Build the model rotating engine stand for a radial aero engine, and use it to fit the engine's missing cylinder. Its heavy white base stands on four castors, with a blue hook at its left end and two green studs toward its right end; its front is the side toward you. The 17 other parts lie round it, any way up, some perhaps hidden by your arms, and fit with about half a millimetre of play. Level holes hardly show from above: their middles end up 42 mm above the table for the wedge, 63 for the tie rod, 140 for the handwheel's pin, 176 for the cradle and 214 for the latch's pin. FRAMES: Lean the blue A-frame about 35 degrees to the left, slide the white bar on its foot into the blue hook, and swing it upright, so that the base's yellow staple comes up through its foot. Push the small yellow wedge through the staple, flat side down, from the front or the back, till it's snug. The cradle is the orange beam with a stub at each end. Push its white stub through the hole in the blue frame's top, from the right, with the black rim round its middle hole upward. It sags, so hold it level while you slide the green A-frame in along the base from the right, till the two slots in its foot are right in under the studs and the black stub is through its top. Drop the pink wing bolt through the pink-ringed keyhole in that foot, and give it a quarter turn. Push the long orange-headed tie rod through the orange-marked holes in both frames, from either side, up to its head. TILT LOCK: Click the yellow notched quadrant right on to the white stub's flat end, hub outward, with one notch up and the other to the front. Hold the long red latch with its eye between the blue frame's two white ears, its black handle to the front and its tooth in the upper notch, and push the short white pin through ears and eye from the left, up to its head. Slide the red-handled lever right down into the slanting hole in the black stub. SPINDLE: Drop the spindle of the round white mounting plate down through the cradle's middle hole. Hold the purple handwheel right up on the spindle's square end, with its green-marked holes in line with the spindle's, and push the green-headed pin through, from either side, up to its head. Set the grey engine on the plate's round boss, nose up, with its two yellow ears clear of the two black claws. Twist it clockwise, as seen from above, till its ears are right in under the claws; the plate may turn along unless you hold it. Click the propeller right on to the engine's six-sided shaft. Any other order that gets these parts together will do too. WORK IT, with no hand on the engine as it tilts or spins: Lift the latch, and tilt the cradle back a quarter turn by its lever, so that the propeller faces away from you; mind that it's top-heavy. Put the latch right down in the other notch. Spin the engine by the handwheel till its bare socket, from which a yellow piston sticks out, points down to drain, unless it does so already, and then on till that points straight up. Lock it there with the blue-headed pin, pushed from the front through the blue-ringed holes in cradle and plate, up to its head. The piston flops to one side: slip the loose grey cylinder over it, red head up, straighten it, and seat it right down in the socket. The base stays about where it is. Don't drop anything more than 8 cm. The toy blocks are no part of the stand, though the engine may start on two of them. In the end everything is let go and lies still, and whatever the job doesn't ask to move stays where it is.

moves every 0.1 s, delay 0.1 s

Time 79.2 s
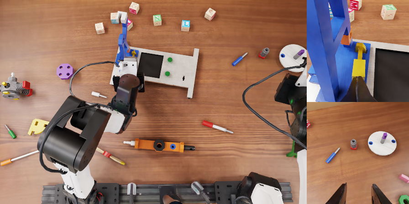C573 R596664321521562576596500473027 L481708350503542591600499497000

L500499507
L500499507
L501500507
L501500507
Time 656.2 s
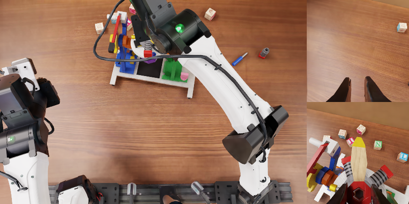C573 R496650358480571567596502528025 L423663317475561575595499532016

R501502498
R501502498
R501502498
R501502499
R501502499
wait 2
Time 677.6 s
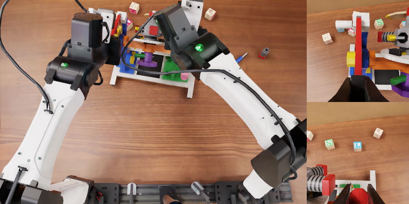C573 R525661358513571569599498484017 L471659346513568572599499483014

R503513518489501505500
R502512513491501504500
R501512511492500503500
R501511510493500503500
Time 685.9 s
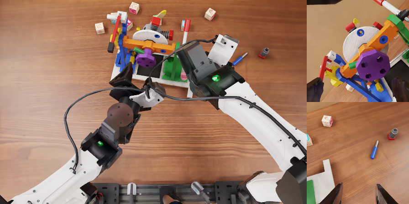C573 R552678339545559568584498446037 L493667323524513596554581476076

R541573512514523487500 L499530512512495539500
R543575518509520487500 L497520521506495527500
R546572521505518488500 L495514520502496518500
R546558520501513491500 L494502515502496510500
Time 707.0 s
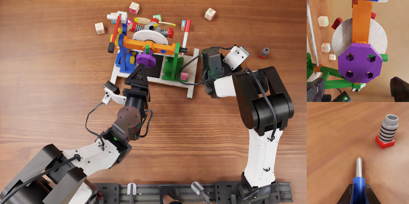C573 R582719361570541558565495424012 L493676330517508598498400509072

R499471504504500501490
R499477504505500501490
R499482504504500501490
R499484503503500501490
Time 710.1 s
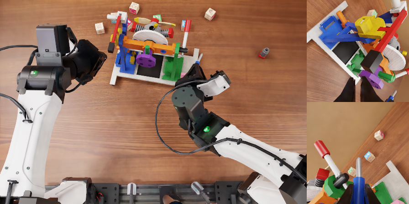C573 R528673331510524597557579475012 L464660338542574553556433549003

R440509471503482533490 L480483543498525485500
R447513489501483528490 L479495549501523481500
R454522505498485522490 L478503554505522478500
R471529518496489511490 L484515556510520477500
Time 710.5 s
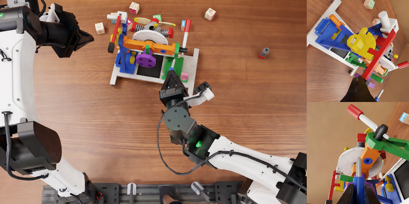C573 R510670327486515598528596490012 L456660352563570534555429545000

R483523525496492505490 L490523557515518476500
R493513525498495502490 L507516547517516479500
R495511521498496500490 L519507538518514481500
R495512512498497499490 L521494524516510485500
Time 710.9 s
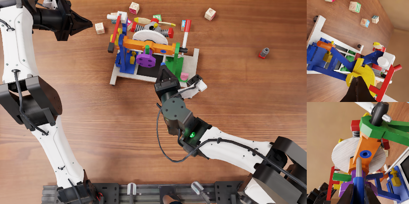C573 R508673334480516597522597489012 L454670369579553530546416527000

R495512507498497498490 L521488515513507488500
R495512504498498498490 L516490508507505491500
R496511503 L510495502501503493500
R497512503 L504497501500501494500
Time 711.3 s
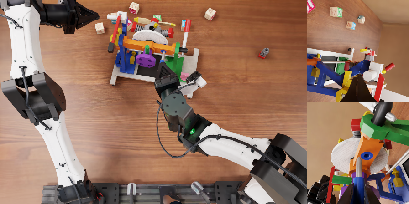C573 R507673335479516596522597489012 L459667372583545531543411515000

R498512503 L502500502500501495500
R498510502 L502501501499501495500
R499504502 L502501500499501495500
L501502502500500496500
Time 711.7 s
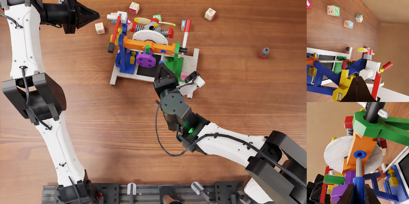C573 R506676336478518596524596487012 L459667372585544531541410514000

L501502502
L500503500
hold
L499502499
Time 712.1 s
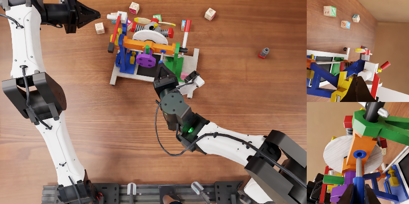C573 R506676336478518596524596487012 L460667373586541531539409513000

L499502500
hold
hold
hold
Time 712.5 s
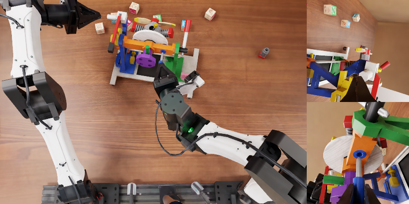C573 R506676336478518596524596487012 L460667373586541531538409515000

R501500501
R502501503
R502501504
R501501504
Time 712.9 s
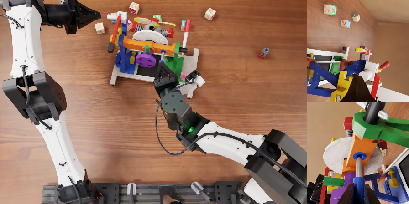C573 R507676337479518596524596487012 L460667373586541531538409515000

R500500504
R500500504
R501500504501500500490
R502500504
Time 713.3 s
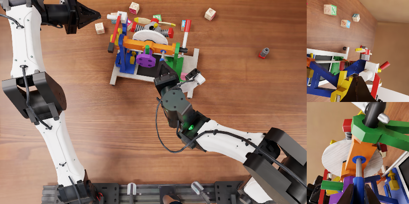C573 R507676338478518596524596488012 L460667373586541531538409515000

R503500504
R504499504
R504499503
R503499502
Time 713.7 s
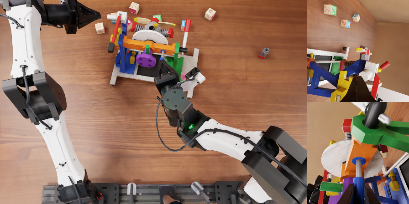C573 R507676339478517596524596488012 L460667373586541531538409515000

R503499502
R503499502
R503499502
R503499501
R503499501
R503499501
R503499501
R503499501
R503499501
R502499501
R502499501
R502499501
R502499501
R502499501
R502499501
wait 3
R502500503
R503500505
R503500507
R504500509
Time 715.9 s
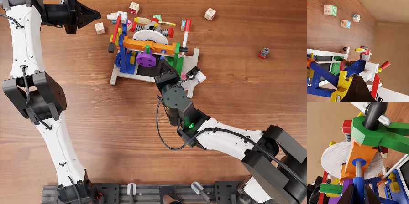C573 R507676339478517596524596488012 L459667373586541531539409515000

R504500510
R504500511
R504500511
R504500511
R504500511
R504500510
R504500510
R504500510
R504500510
R504500510
R504500510
R504500510
R504500510
R504500510
R504500510
R503501505
R501502500
R501501499
R500500498501501501490
R502499499502501505490
R503499500503502510490
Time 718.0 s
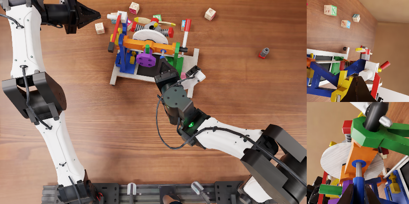C573 R507676340478517596524596489012 L459667373586541531539409515000

R504500500502503511490
R506500501500503511490
R504501500498502504490
R503502499497500498490
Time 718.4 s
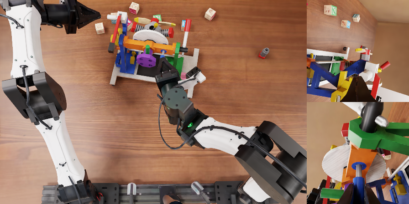C573 R507677341479514597517598490012 L459667373586541531539409515000

R502501500496499493490
R502501499496499489490
R502502499496498487490
R502502499497497486490
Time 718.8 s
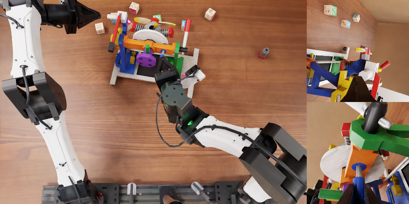C573 R507676341480519596525596486012 L459667373586541531539409515000

R502501500499497490490
R502499501500497493490
R502499501501498500490
R502499501502499506490
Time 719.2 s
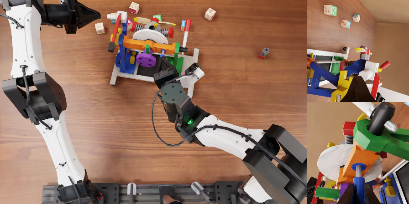C573 R507676341480521596532594487012 L459667373586541531539409515000

R503500502503500511490
R504500502503501514490
R504499502503501516490
R505499502502502516490
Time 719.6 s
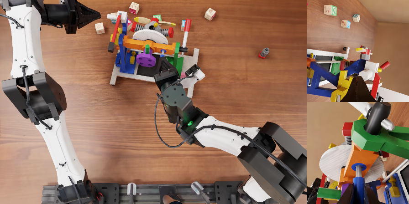C573 R507677342479514597521597490012 L459667373586541531539409515000

R505500502501502512490
R505502501499502508490
R504501500498500503490
R503501500498499501490
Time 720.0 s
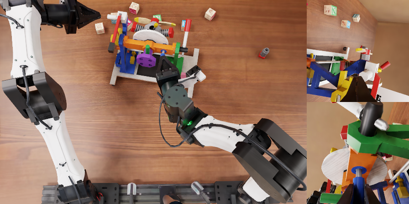C573 R508677342479513597515598490012 L459667373586541531539409515000

R503501499498499499490
R502500499498499498490
R502500498498499496490
R502500498498499495490
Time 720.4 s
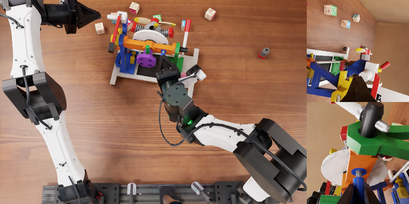C573 R508677343479514597516598489012 L459667373586541531539409515000

R502500498498499495490
R502500498499499495490
R502500497499498495490
R502500497499498495490
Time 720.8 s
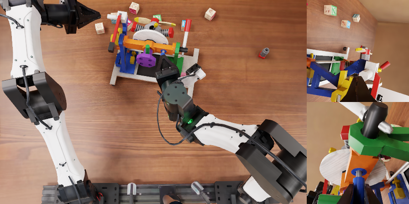C573 R508677343479516597521597489012 L459667373586541531539409515000

R502500497498499497490
R502500498
R502500498
R502500498
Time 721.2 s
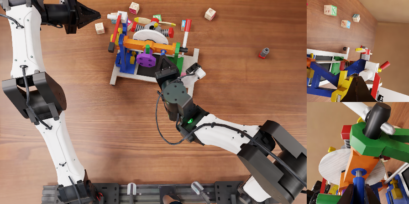C573 R508677343479517596524596488012 L459667373586541531539409515000

R501500498
R501501498
R501501498
R501501498
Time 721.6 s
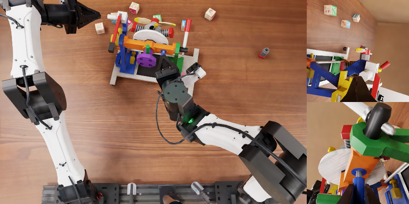C573 R508677343479518596524596487012 L459667373586541531539409515000

R501501498
R501501498
R501501498
R501501498
R501501498
R502500499
R502499500501500501490
hold
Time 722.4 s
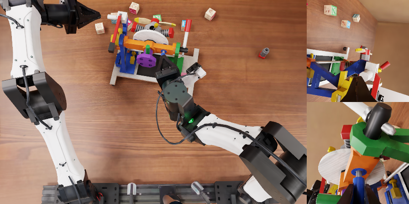C573 R508677343479518596524596487012 L459667373586541531539409515000

hold
hold
hold
hold
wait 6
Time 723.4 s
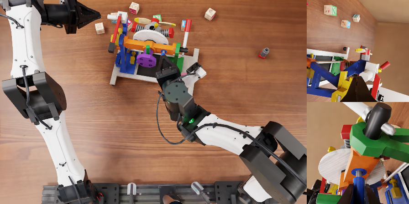C573 R508677343478518596524596488012 L459667373586541531539409515000

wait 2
R502500502
R503500505
R503500507
R503500508
R504500510
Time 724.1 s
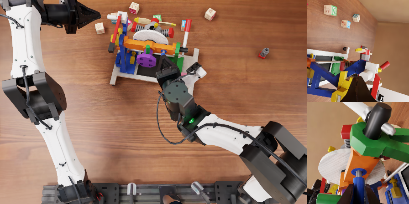C573 R508677343478518596524596488012 L459667373586541531539409515000

R504500512
R504500511
R504500511
R504500511
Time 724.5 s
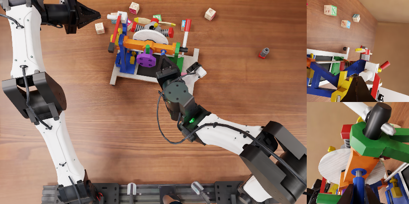C573 R508677343477518596524596488012 L459667373586541531539409515000

R504500511
R504500511
R504500511
R504500511
R504500511
R504500511
R504500511
R504500511
R504500511
R504500511
R503501506
R501502501500501499490
R500501499
R500499498501501499490
R502499499502502504490
R503499501503503508490
R504500502503504511490
R505501503502505512490
R504502503500504504490
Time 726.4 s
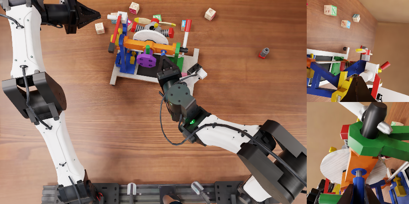C573 R508677342476514596515598489012 L459667373586541531539409515000

R503503504498503496490
R503502504497502490490
R503502504497501487490
R502502505498500485490
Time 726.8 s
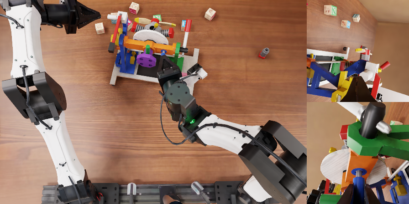C573 R508677343477518596519597487012 L459667373586541531539409515000

R502502505498500484490
R501500506499500487490
R501497507501500490490
R502499507502501497490
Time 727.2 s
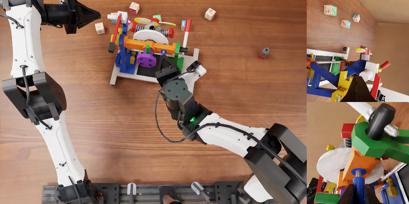C573 R508677343477521595530594486012 L459667373586541531539409515000

R502499507503501503490
R502499507504502508490
R503500507504503511490
R504500508504504513490
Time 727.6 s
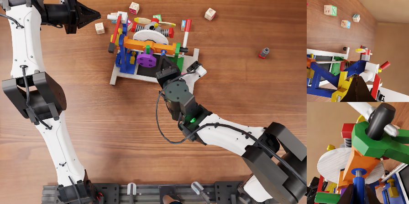C573 R508677343476518596525596489012 L459667373586541531539409515000

R505500508503505514490
R505500509502505510490
R506501509500505506490
R505502509500504502490
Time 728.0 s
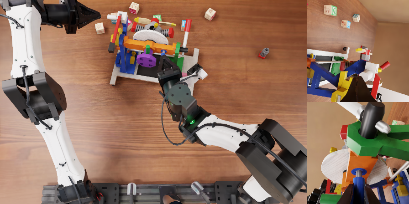C573 R508677343476514596514598489012 L459667373586541531539409515000

R504502509500503499490
R504502509500503497490
R504501509499503496490
R504501509499502495490
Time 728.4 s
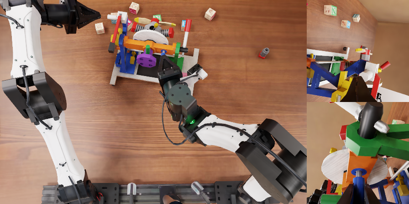C573 R508677343476514596514598489012 L459667373586541531539409515000

R504501509499502494490
R503501509500502493490
R503501509500502493490
R503501509499502493490
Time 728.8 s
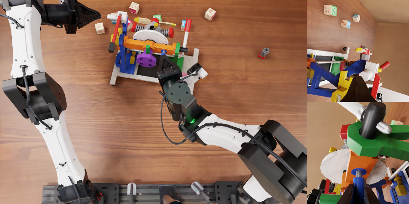C573 R508677343476516596518598488012 L459667373586541531539409515000

R503501509499502493490
R503501509500502494490
R503501509500502495490
R503501509500502496490
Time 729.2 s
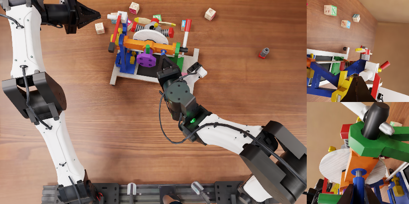C573 R508677343476517595521597488012 L459667373586541531539409515000

R503501509500502496490
R503501508500502497490
R503501508500502497490
R503501508500502498490
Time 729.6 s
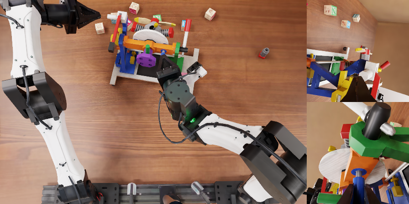C573 R508677343476518595522597488012 L459667373586541531539409515000

R503501508500502498490
R503501508500502498490
R503501508500502498490
R503501508500502498490
R503501508500502498490
R503501508500502498490
R503501505500503498490
R502501502500503498490
R503501502500504498490
R504501502500504498490
R505500505501504498490
R507499507501504498490
R507499508501505498490
R508499509501505498490
R508499510501505498490
R509498512501505499490
R510498513501506499490
R510498514501506499490
R510498514501506499490
R510498513501506499490
R510498513501506499490
R510499513501506499490
R510498513501506499490
R510498513501506499490
R510498513501506499490
R510498513501506499490
R510498513501506499490
R510498513501506499490
R511499513501506499490
R510499513501506499490
R510498513501506499490
R506499509501504499490
R501500504501501499490
R498501500501500500490
R495501497501498500490
R495501497500498500514
R496501497500498500513
R495501498500498500510
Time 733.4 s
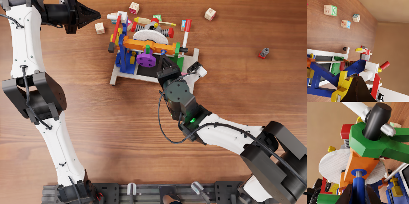C573 R509676344478517596522597487024 L459667373586541531539409515000

R490502495500496500500
R487503494500495500500
R486503494500494500500
R487504490500495500500
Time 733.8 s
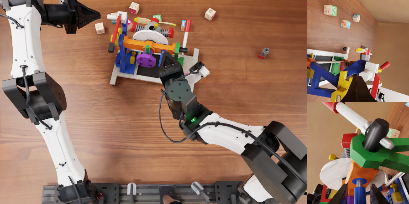C573 R510676344480517597522597488024 L459667373586541531539409515000

R488505486499495499500
R488505481499496499500
R489500479499497500500
R491498480
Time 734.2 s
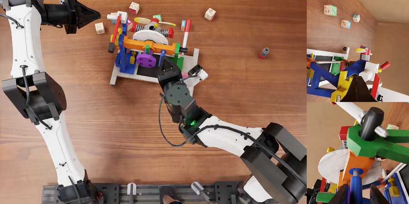C573 R508677340477518596523596488024 L459667373586541531539409515000

R492498483
R493501485
R494502487
R494502487
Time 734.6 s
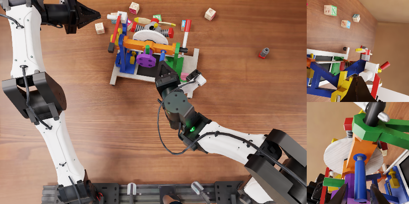C573 R507676336477517596523596488024 L459667373586541531539409515000

R493501488
R493502487
R494502489
R495502492
